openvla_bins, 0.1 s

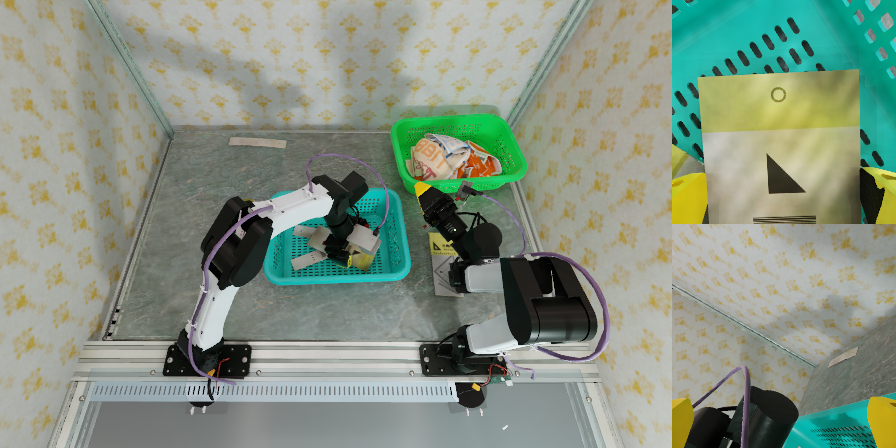R 199 -78 781, -59 -78 20, 26 5 96, 92. L 49 72 901, 35 64 68, -48 75 -46, 73. Camera 855, 0 -50 -87

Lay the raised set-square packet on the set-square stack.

119 130 126 128 123 116 251 124 124 123 123 130 115 186
